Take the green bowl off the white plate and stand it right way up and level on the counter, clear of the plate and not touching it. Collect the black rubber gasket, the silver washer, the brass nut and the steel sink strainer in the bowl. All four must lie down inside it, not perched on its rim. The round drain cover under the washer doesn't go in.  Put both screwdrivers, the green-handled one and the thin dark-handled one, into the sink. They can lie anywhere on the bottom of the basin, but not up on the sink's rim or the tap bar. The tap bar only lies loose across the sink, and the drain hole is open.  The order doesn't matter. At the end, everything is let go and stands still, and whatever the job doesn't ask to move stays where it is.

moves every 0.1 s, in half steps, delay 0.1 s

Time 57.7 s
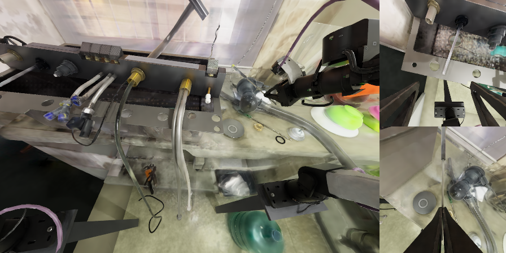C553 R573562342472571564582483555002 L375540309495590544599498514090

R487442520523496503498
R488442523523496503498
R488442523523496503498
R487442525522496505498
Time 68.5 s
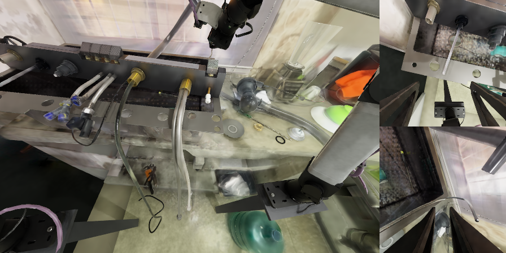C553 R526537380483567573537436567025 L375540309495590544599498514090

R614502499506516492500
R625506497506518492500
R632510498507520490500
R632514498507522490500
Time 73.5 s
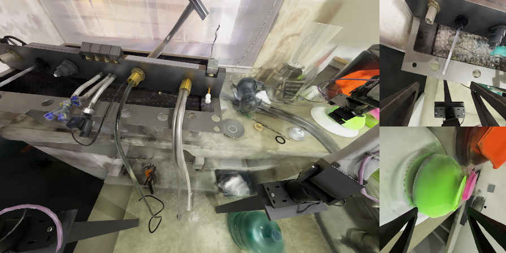C553 R709595353573565521563424515089 L375540309495590544599498514090

R496522505495504515500
R476526516493504510500
R458528527492504508500
R466528529495502502500
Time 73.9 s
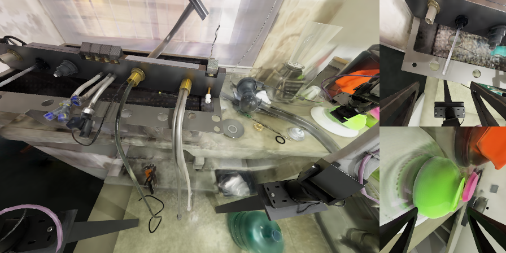C553 R710596355571567520566426515089 L375540309495590544599498514090

R474524535498500499500
R494526513
R512524492499500502500
R511518490
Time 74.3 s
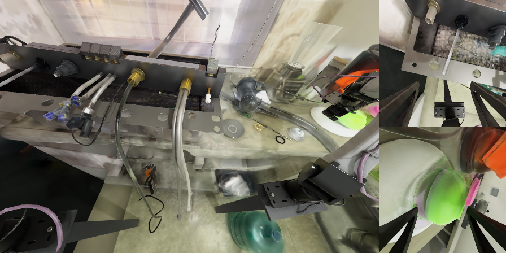C553 R707599360571568521565426517089 L375540309495590544599498514090

R508512492
R503512493
R499512497
R497512497
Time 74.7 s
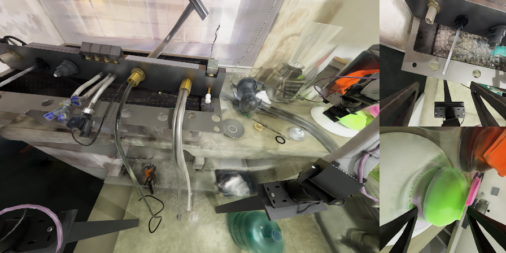C553 R708599359571567521565426516089 L375540309495590544599498514090

R497512497
R497512497
R497510497
R497510497
R497510497
R497510497
R497510497
R497510497
R497510497
R497510497
R497510497
R497510497
R497510497
R497510497
R501506492
R506502487
R510500482
R516498479
R519500482
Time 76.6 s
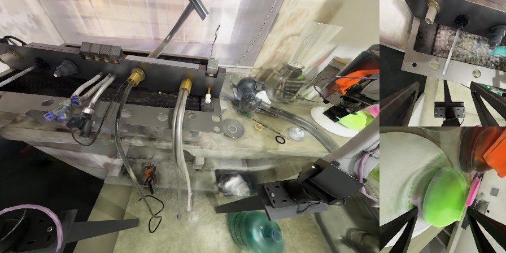C553 R709599359570567522565426517089 L375540309495590544599498514090

R520502485
R519502491
R515504496
R509504495
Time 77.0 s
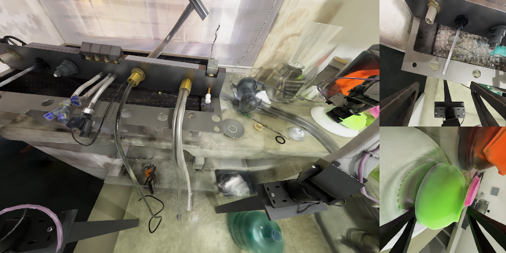C553 R712599358571567522565426516089 L375540309495590544599498514090

R503504493
R500504491
R500504491
R500504491497502503469
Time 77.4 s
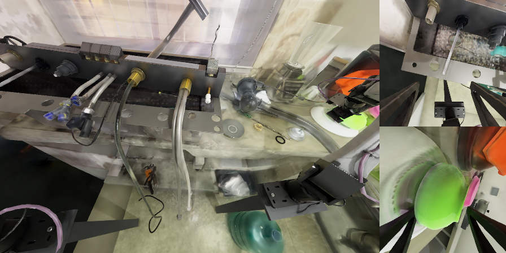C553 R713599358571567522565426516089 L375540309495590544599498514090

R500504491497502501469
R501494498500502500484
R501492498501500498484
R501492498501500498484
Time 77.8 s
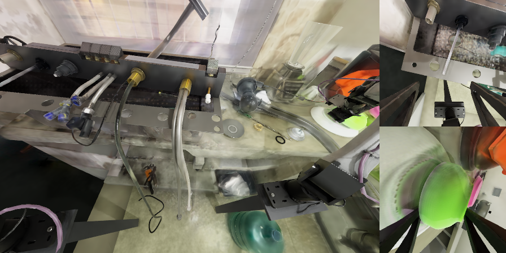C553 R713601357570568521566427517075 L375540309495590544599498514090

R501492498
R501494498
R501494498
R501494498
R501494498
R501494498
R501494498
R500494500
R500494500
R500494500
R500494500
R500494500
R500496500
R500494500
R500494500
R500496500
R500496500
R500496500
R500496500
R500496500
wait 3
R500496500
hold
R498462499501502498490
R497426501504502495490
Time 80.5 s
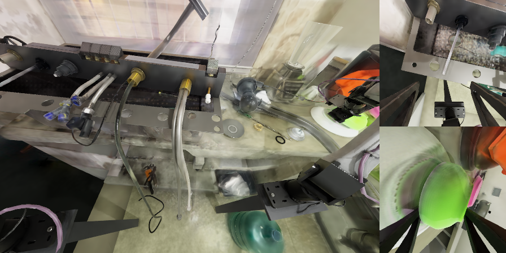C553 R712600357570569521566427517075 L375540309495590544599498514090

R495416502504502495490
R496412509507500494490
R490408518510502491490
R483404525514504493490
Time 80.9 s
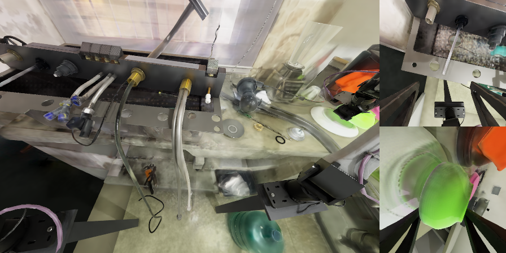C553 R710592354569570518568429519074 L375540309495590544599498514090

R476404511521514496490
R470404500529524497490
R447392507548530499490
R425390513560534502490
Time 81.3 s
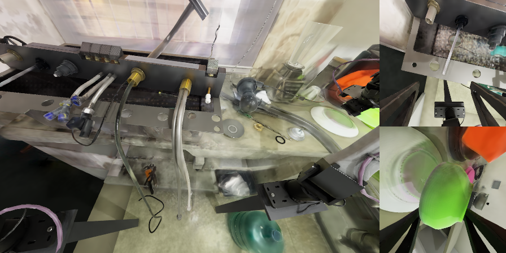C553 R706580350570569516569428507074 L375540309495590544599498514090

R388390537581530509490
R366388558597526513490
R351394567608522518490
R349396572613520521490
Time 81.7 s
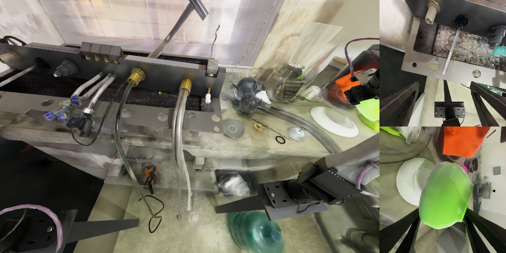C553 R686565350570565529571435473074 L375540309495590544599498514090

R349404572614518528490
R348406569617516533490
R345408566619512543490
R342408563620510550490
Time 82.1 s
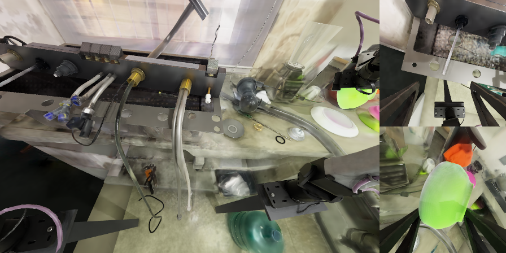C553 R663556354566558548574460446074 L375540309495590544599498514090

R339410559617504562490
R336414558616500570490
R340426553606494576490
R346438549597490579490
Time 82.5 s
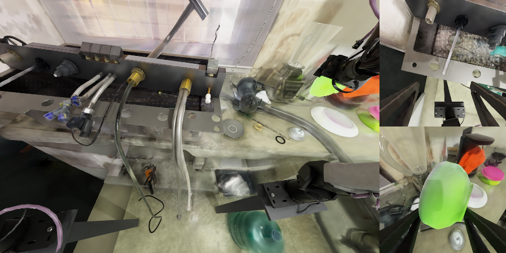C553 R634549358551544574576517437074 L375540309495590544599498514090

R360444546584488578490
R373444543574486576490
R367440541571484583490
R355438538571480594490
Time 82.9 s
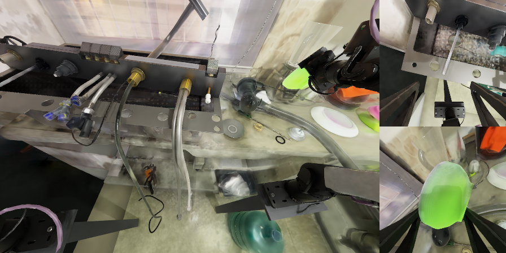C553 R614550361534535587564559451074 L375540309495590544599498514090

R334462542557476599490
R324486544546472600490
R328498539531472594490
R337508534523472588490
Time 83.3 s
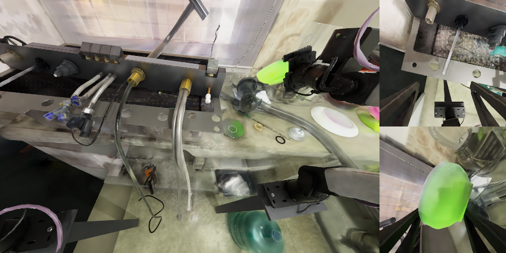C553 R588554364510531595536587468074 L375540309495590544599498514090

R364498526516478574490
R387490525514482563490
R415480524514488549490
R431478523514490539490
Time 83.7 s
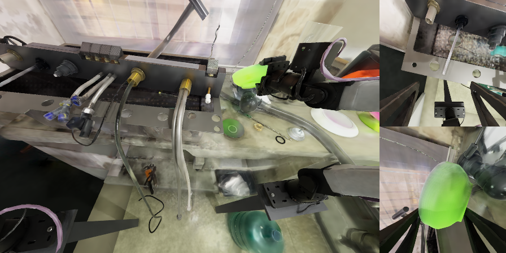C553 R571560366494532595513594469074 L375540309495590544599498514090

R450474520514492528490
R462468516515492520490
R469466515515492515490
R472468514514492513490
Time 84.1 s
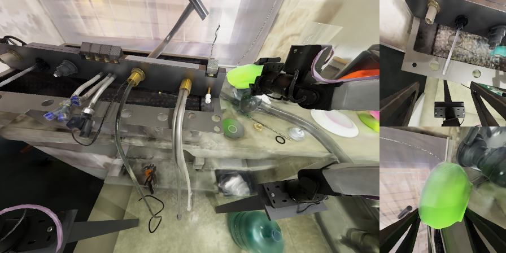C553 R568561367492531595506595469074 L375540309495590544599498514090

R472470514513492510490
R473472512513492510490
R476472511512492507490
R481472509512494507490
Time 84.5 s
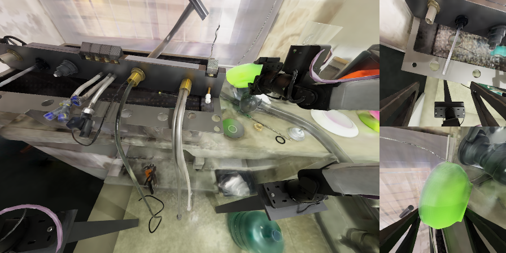C553 R566560367489530595504596471074 L375540309495590544599498514090

R490474509511498505490
R495480507507500503490
R498486504
R501492503
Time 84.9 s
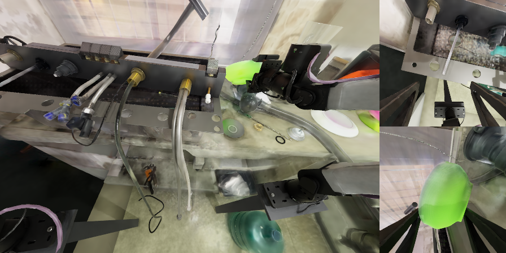C553 R565558368487526596502597475074 L375540309495590544599498514090

R501494503
R501494503
hold
hold
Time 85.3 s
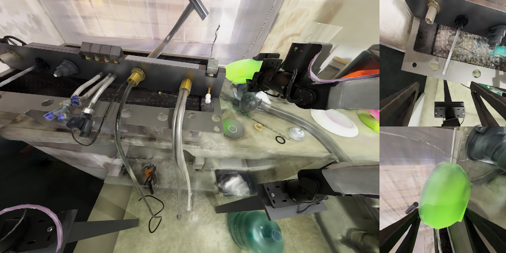C553 R564557369487525596502597475074 L375540309495590544599498514090

R503504499
R501504498
R503504499
R501504498
R503504499
R503504499
R501504498
R501504498
R501504498
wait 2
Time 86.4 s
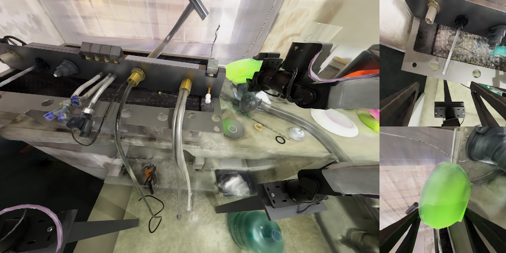C553 R565557369487525596502597475074 L375540309495590544599498514090

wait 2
R500504504504506500490
R500506509510510502490
R489526510512510503490
R481546509509508504490
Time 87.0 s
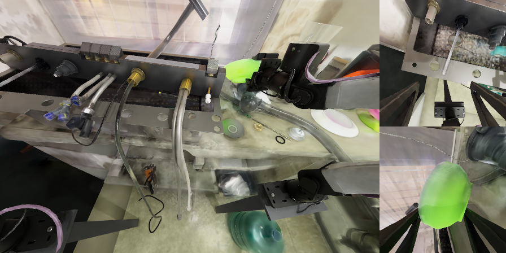C553 R563558370490523597502597477074 L375540309495590544599498514090

R473564506507506505490
R472564505507504505490
R475556507508504506490
R478548506508504506490
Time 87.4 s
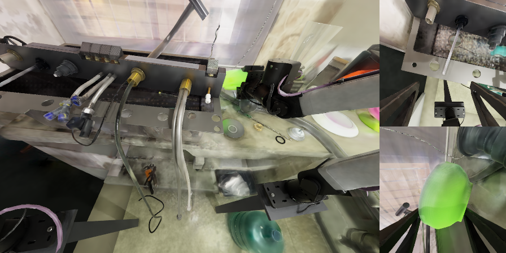C553 R557571370490525596503597475074 L375540309495590544599498514090

R480544507508504506490
R481546505508502506490
R482550505507502505490
R484554506507502505490
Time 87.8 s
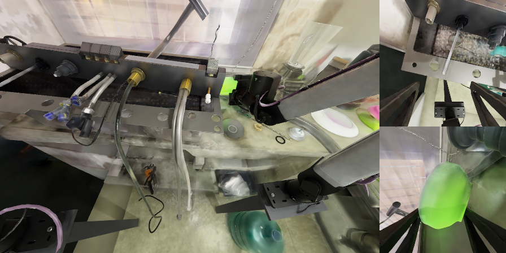C553 R553580372490524597503597476074 L375540309495590544599498514090

R487544505507502505490
R492536503505500504490
R495528502505500504490
R496528500503498503490
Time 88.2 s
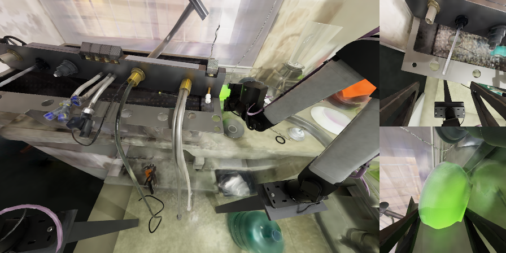C553 R551588372490525596503597475074 L375540309495590544599498514090

R495534496499496502490
R494534493497494501490
R494522493499494502490
R494514493501494503490
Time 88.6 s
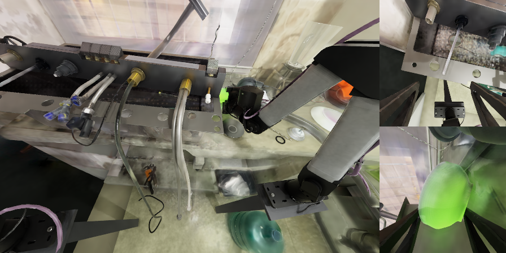C553 R551593373490526596503597474074 L375540309495590544599498514090

R496508494
R499508493
R499510493
R500510491
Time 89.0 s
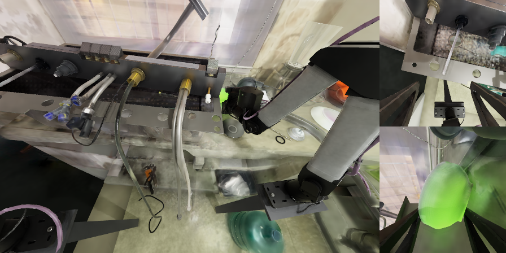C553 R550593373488524596503597476074 L375540309495590544599498514090

R501512492
R501508494
R501504498
hold
